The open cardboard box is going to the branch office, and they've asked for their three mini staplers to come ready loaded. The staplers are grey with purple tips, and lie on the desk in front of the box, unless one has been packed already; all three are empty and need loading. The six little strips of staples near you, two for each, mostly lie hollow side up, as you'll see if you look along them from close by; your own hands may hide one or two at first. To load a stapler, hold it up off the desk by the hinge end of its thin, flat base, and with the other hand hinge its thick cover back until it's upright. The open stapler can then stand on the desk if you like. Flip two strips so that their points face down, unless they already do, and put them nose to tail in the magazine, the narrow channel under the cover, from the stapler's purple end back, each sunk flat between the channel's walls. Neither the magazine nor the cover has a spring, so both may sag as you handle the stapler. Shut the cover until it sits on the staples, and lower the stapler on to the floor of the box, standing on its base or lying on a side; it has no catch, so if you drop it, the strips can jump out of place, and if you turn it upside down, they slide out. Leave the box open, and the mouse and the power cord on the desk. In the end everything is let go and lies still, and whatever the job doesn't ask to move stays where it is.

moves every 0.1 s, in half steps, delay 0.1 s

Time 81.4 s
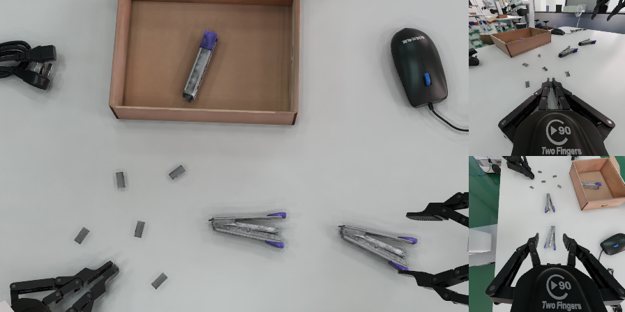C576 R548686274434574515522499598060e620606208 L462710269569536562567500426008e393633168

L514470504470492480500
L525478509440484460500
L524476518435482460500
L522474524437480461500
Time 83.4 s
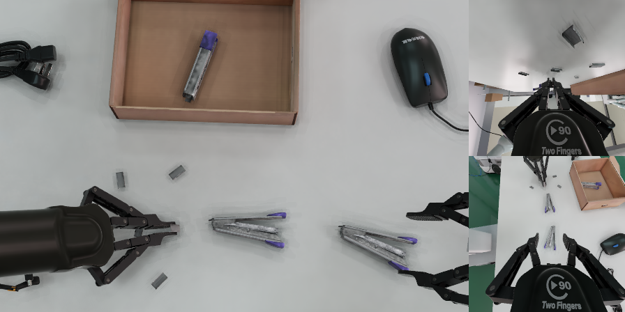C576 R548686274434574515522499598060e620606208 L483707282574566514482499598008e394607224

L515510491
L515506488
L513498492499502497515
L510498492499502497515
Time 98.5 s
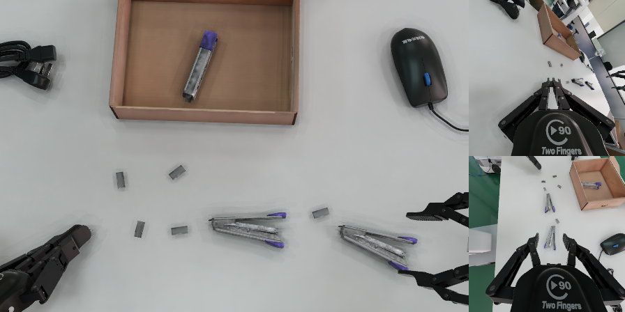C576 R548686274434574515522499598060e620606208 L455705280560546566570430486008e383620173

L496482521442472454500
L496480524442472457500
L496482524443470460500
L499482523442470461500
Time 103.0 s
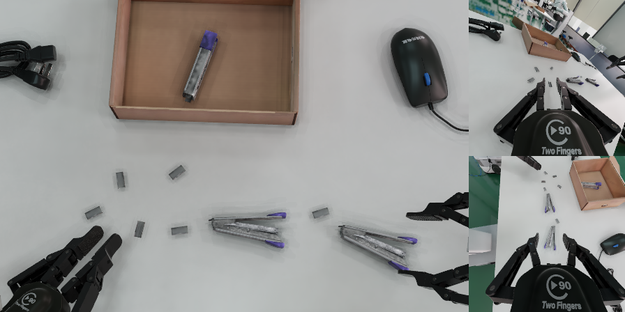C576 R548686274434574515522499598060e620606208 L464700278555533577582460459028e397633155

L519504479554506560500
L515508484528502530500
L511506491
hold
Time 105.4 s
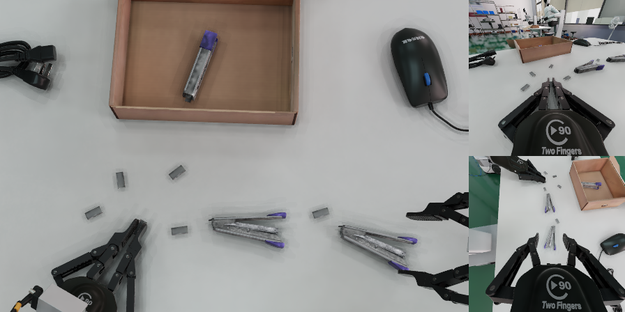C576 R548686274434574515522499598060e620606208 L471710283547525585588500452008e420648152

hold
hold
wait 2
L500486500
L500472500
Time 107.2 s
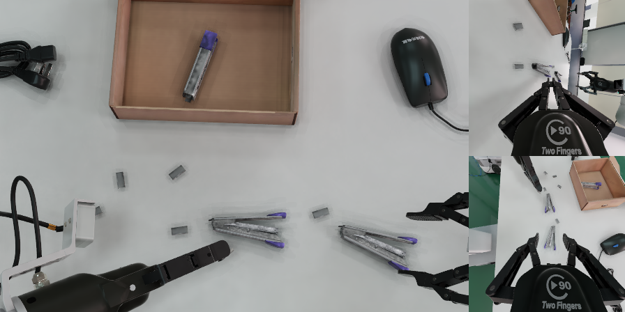C576 R548686274434574515522499598060e620606208 L500698273581547536545412514008e387617203

L562480512437488497500
L568482509435484500500
L574488504434480502500
L576496505434478502500
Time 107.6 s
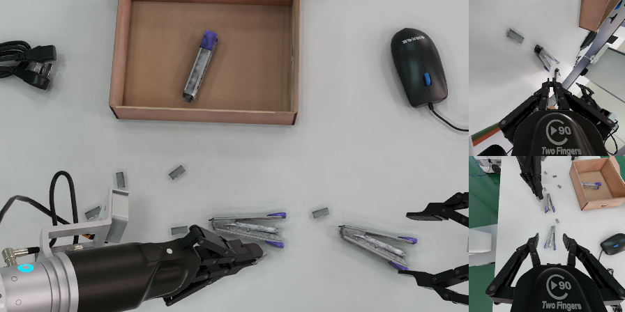C576 R548686274434574515522499598060e620606208 L510698272578560517537433564008e395603226

L576504497432482501500
L577508489431486500500
L578518480430488501500
L581526472429488506500
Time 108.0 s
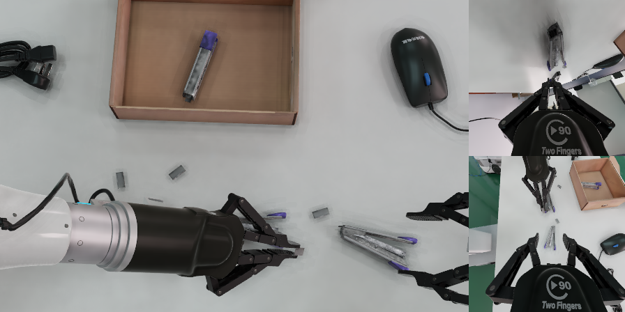C576 R548686274434574515522499598060e620606208 L521702274576565498523476595008e416598244

L560528468459496504500
L540524469484504499500e563554499
L515518481497504498500e524536492
L505514489
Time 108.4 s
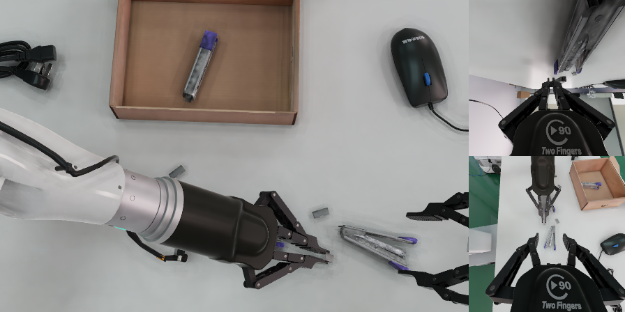C576 R548686274434574515522499598060e620606208 L530707272575565486519500598008e436607248

L504502493498502499515
L504498498498500499515
L508496496498500499511
L505496496
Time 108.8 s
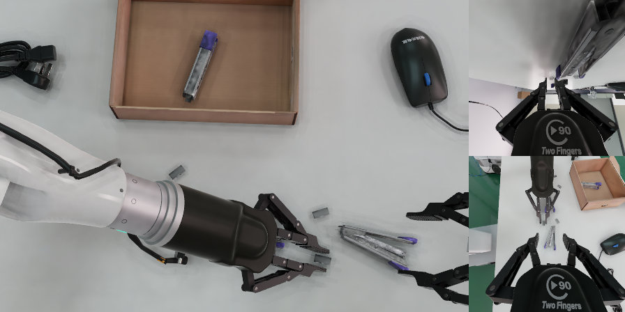C576 R548686274434574515522499598060e620606208 L530709271575565485519501598020e437609248

L502496501
hold
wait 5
L501472498
L501444498
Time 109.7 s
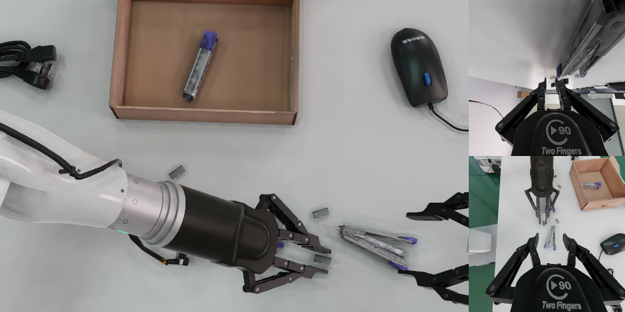C576 R548686274434574515522499598060e620606208 L531707270575564484520501598021e436607248

L468440541531514508515
L439452577561528516515
L430456595568532521511
L431462594566534524500
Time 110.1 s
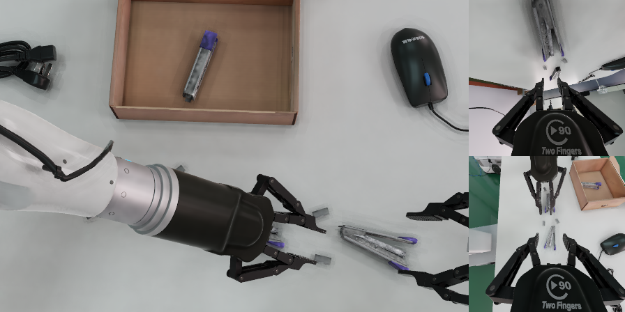C576 R548686274434574515522499598060e620606208 L525697277569572491534478591035e428591250

L433468590562538526500
L435470584559540530500e494430494
L437476585556542532500e505440496
L439478582555546534500
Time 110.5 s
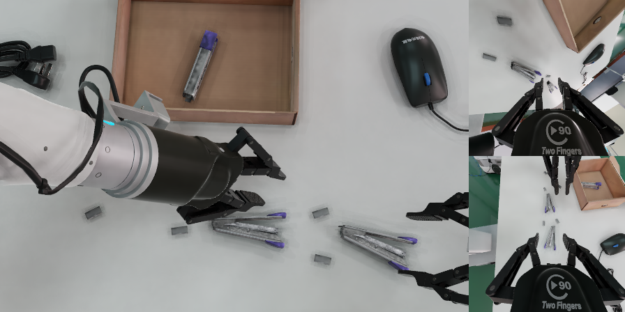C576 R548686274434574515522499598060e620606208 L511692293553584508564454562037e427574250

L439486582550546537500
L442488577546548540500
L443494580543548543500
L442498577540550545500
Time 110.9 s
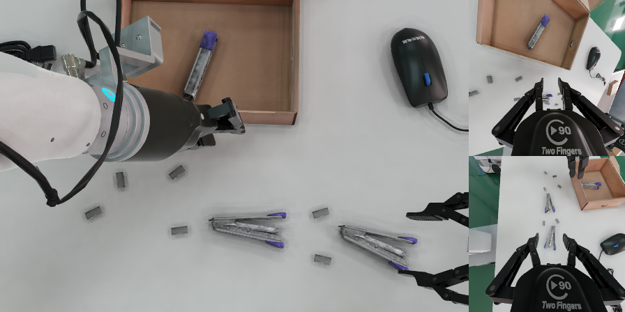C576 R548686274434574515522499598060e620606208 L498690309534591525590461520037e432565250

L446506575536552548500e545500508
L445512576533550548500e537520510
L469514540517530528500
L493510507503508509500
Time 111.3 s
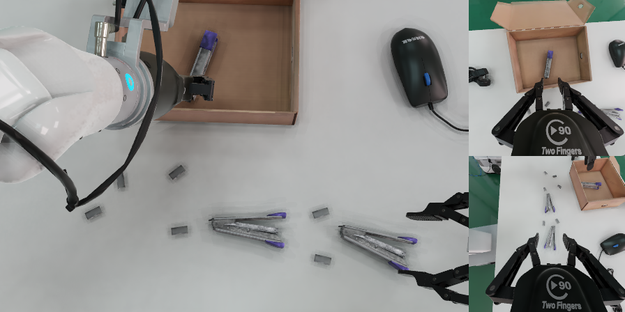C576 R548686274434574515522499598060e620606208 L486691324516591538598491481037e440563251

L501504498
hold
hold
hold
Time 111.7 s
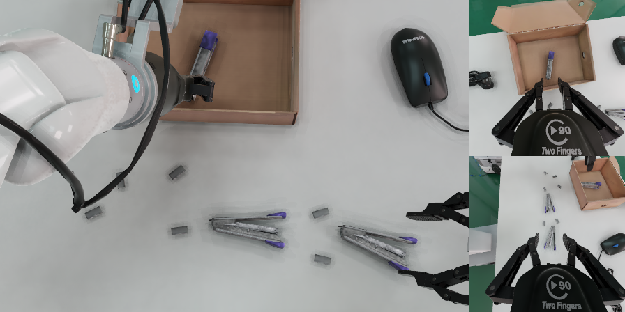C576 R548686274434574515522499598060e620606208 L486692324514591539598493480037e441565251

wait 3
L502530508500508500509
L503560517500514500509
L501578513498506499506
L502578508
L506554506e502568504
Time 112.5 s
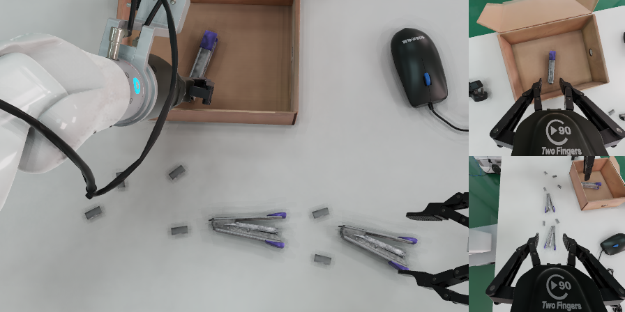C576 R548686274434574515522499598060e620606208 L486702328517591539596494473045e441575253

L502538501
L497522501
L498512499
L503504499500500500460
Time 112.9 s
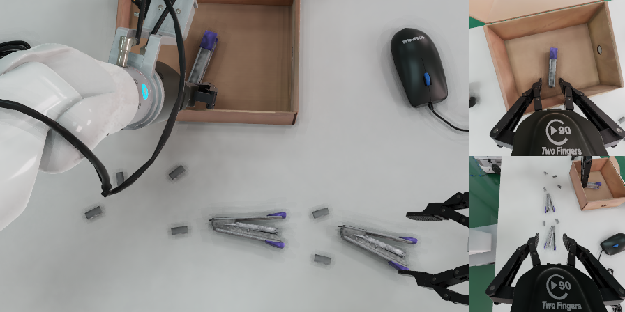C576 R548686274434574515522499598060e620606208 L486709329517591538596494473045e441584253

L499502502500500500460
L500500500500498500468
L498500499498498499485
L500500500500500500485
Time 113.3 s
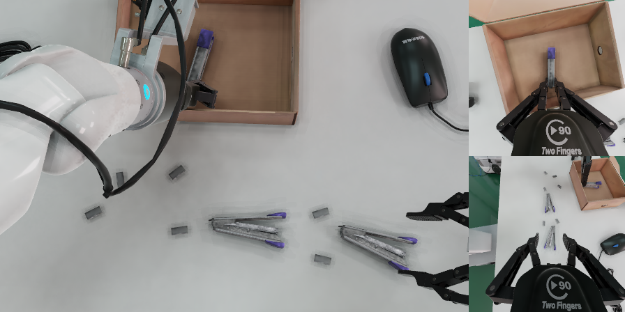C576 R548686274434574515522499598060e620606208 L487709329517591538596494473016e442584253

L499500502500498500485
L497500501
hold
hold
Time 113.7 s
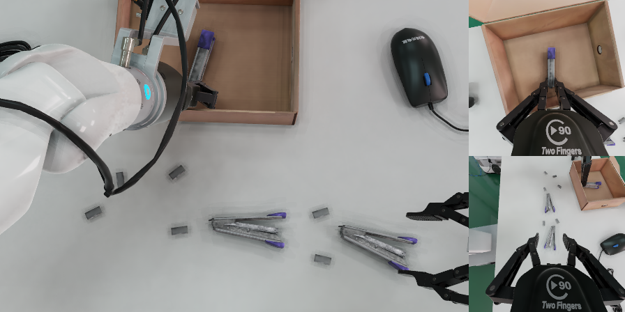C576 R548686274434574515522499598060e620606208 L487709329517591538596494473016e441584253

hold
L500466500
L500430500
L501406510
L500404512
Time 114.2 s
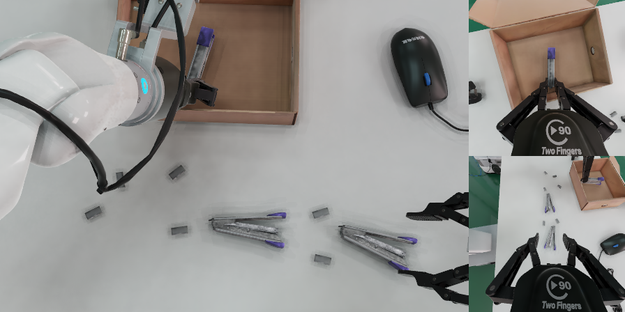C576 R548686274434574515522499598060e620606208 L487701328516591537596494473016e439579253

L489426476501518503490e450460489
L480446446499536504490e422472480
L461472431499542504490
L461482431499544504490
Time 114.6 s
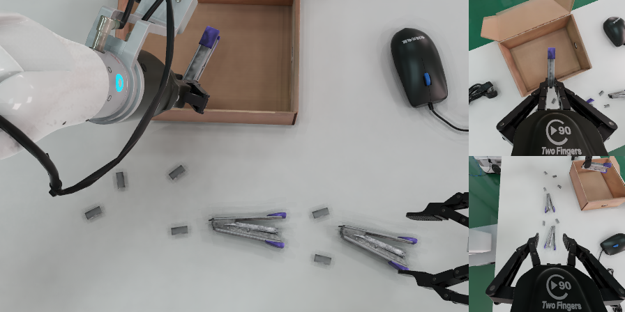C576 R548686274434574515522499598060e620606208 L485689320521592533589496455016e430571250

L465496429501544503490
L468506429500544500490
L468522429500542500490
L470534430501538498490
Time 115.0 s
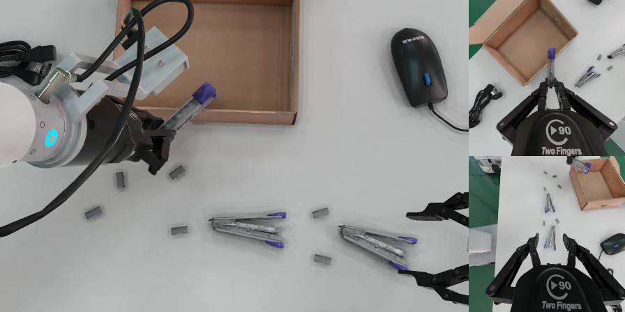C576 R548686274434574515522499598060e620606208 L479689305529592525568499426016e415572245

L472546429501538498490
L475550436502536497490
L479558441502532497490
L480562444502528497490
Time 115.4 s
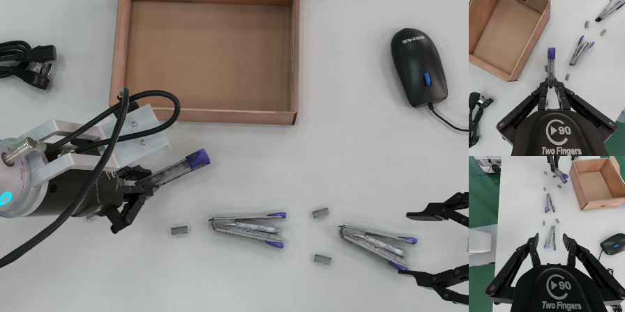C576 R548686274434574515522499598060e620606208 L474698292536592517543501410016e404580239

L487554465501514498490
L497544486
L503526499e503528499
L503516499e503522499
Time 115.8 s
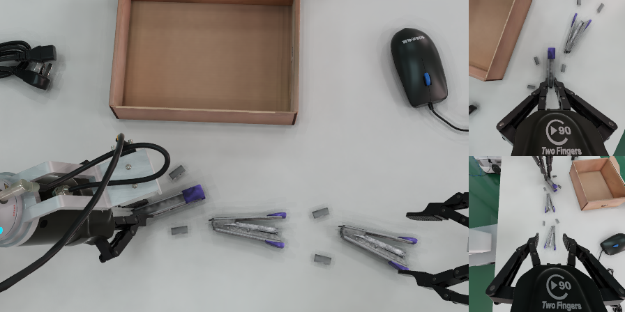C576 R548686274434574515522499598060e620606208 L472708286538591515534501406016e401587236

L501508498498500499519
L498504499497500501519
L500500500500500500516
L504498501500502500505
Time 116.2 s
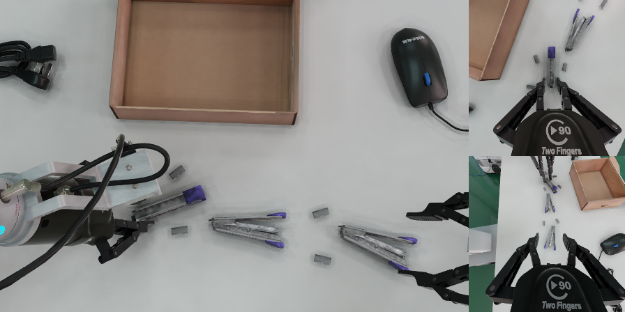C576 R548686274434574515522499598060e620606208 L471710286538591514534500406031e401589236

hold
hold
hold
hold
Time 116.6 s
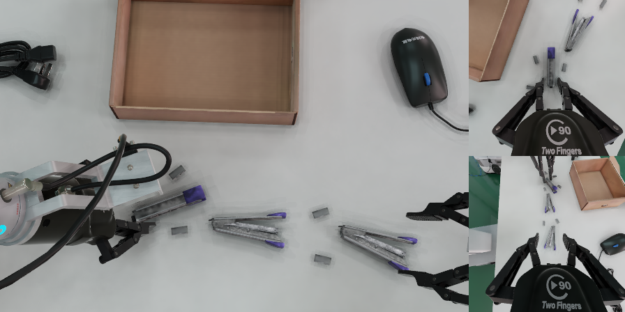C576 R548686274434574515522499598060e620606209 L472710286538591514534500406034e401589236

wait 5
R459496504499488494480 L492466497
R418494508498478492480 L486432496
R389486513503470492486 L522444514502498501508
R390490511503472492500 L559472530501498503508
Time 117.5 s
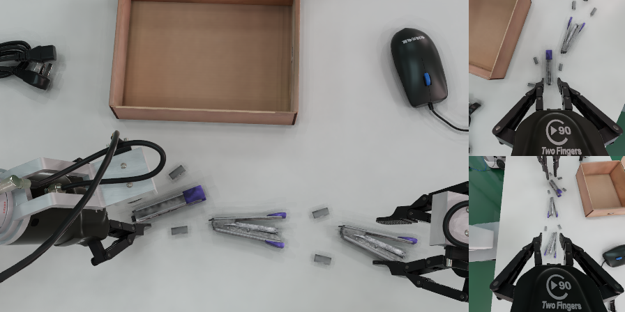C576 R538686275436577508513500599042e615605217 L471702286538591514534500406035e401585236

R390488511502472494500 L586488526499504504506
R391488509502470494500e422470590 L588490527498504506500
R391488509501470496500e411462588 L553494514
R390484514501472496500 L521498502
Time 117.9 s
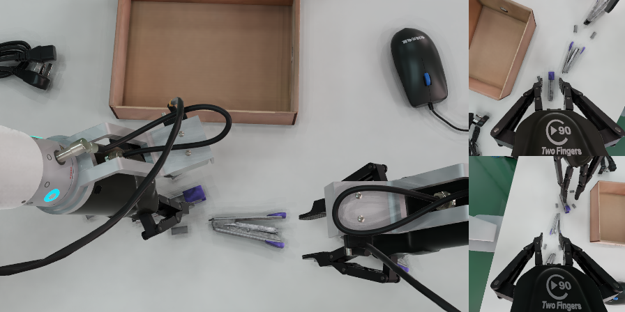C576 R517685277440580496493500600040e601603234 L486699291536592513534500406042e412582244

R429488506499482497500
R471494497500492500500
hold
R504502498
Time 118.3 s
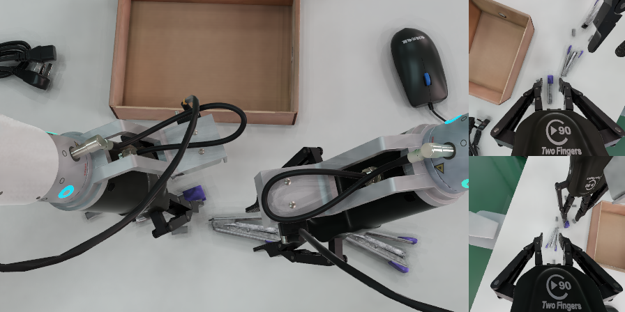C576 R506683278441580490483500599040e589599243 L487698291535593513534500406042e415582245

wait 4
L500520500501504498500
L500540500501510498500
L504544498
L511538498
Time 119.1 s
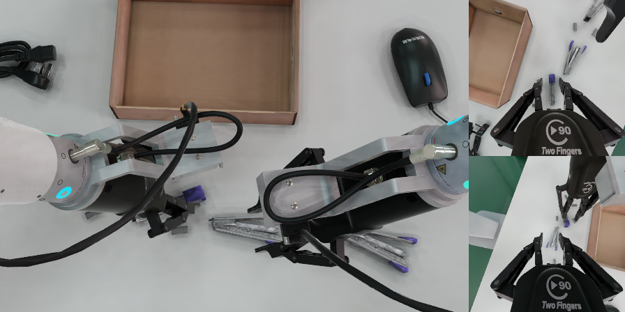C576 R506683278441580490483500599040e589599243 L486704292536593512530501405042e415585245

L513530499
L510526499
L508516498
L506510499
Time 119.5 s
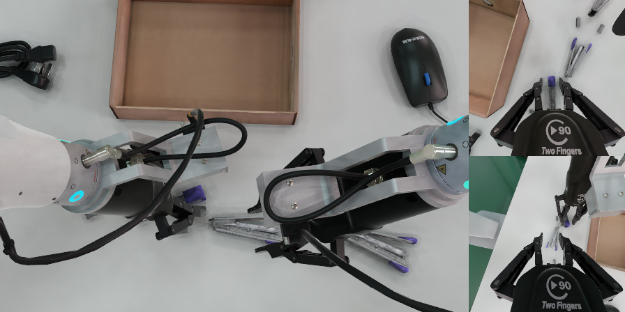C576 R506683278441580490483500599040e589599243 L487709292536592512530500405042e417589246

L502504501500500500460
L503502499500500500460
L503502499500500500471
L503500499500500500484
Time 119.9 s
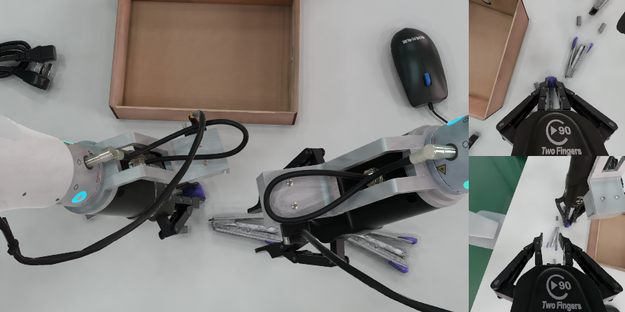C576 R506683278441580490483500599040e589599243 L488710292536592512530500405017e417590246

L503500499500500500484
L503500499500500500484
hold
hold
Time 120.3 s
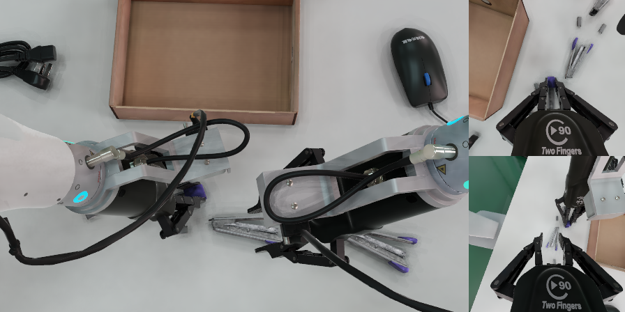C576 R506683278441580490483500599040e589599243 L488710292536592512530500405017e417590246

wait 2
R467484500 L500486500
R436468499 L500470500
R448472502 L496468495513538509490
R482490502e499480504 L491476489528578516490
Re509480501 L491480485528588519490
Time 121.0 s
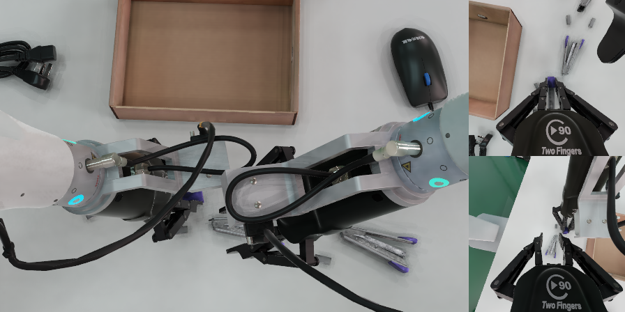C576 R498680277442581490483501599040e586597245 L487706290534593510509508401017e417587247

R498494506 L491480485527588518490
R497494505 L493480486525590517490
R498496503 L492482483522590517490
L494480484521590516490e511496505
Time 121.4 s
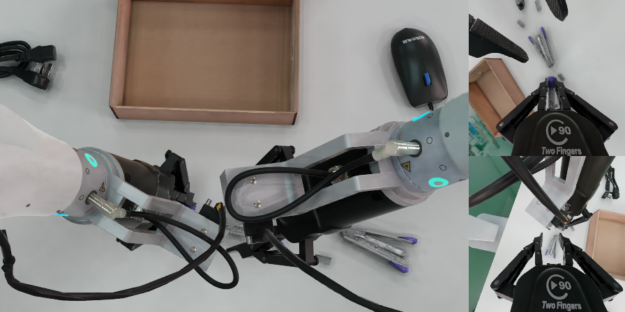C576 R498679277441580490483500599040e587595245 L484703287527596508442523422017e419584247

L495480485521590516490e511498505
Re507482500 L492484480519590515490
Re507482500 L491484477516592515490
R499496504 L493480486514592514490
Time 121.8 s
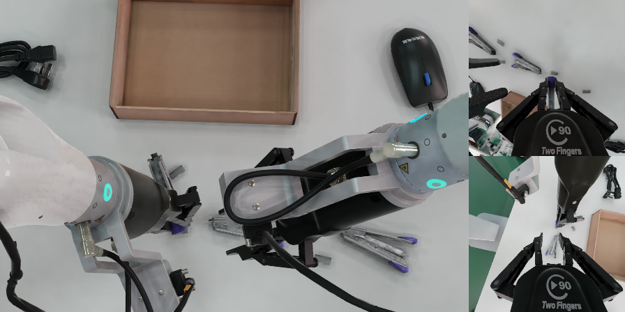C576 R498680277442581490483500599040e587594245 L482700283520598505404521482017e422582248

L495482485513592513490
R502504497 L494482484511592512490
L493482481511592512490
L495480482508592513490e520498506
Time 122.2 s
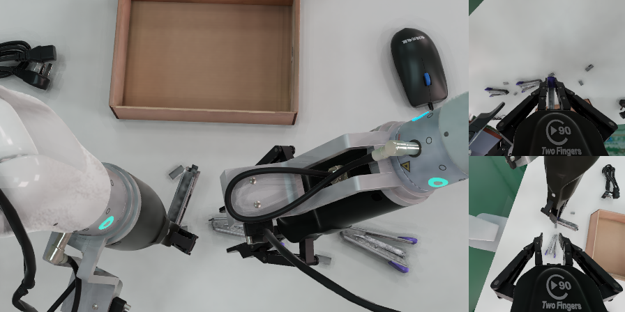C576 R498680277442581490483500599040e587593245 L481697279513599502415510551017e425579250

L494480484507594512490e523498508
Re504484501 L493484481502592511490
Re504484501 L490484479502592511490
R501496503 L498488489501550506490
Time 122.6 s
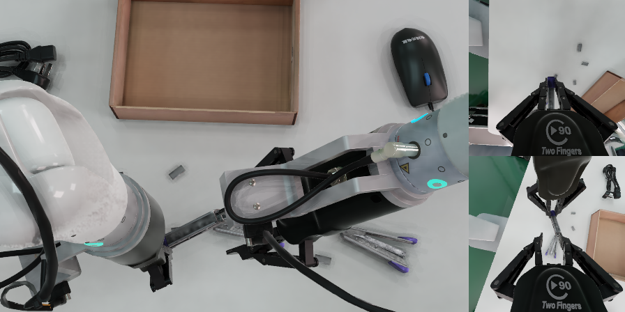C576 R498680277442581490483500599040e588592245 L480694274505600500470501595017e429578251

L501494498500510500490
R503504499 L503496502
L503498502
L503498502
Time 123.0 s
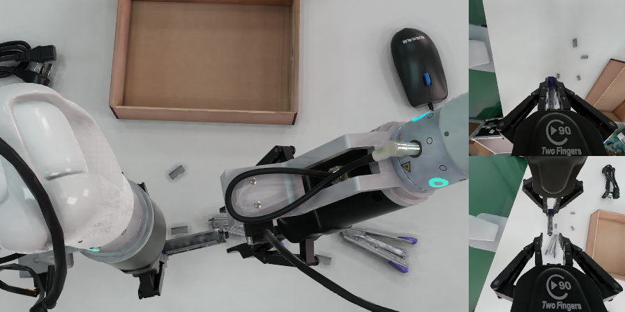C576 R498680277442581490483500599040e588591245 L479693273503600500483501599017e430577251

L503498502
hold
hold
hold
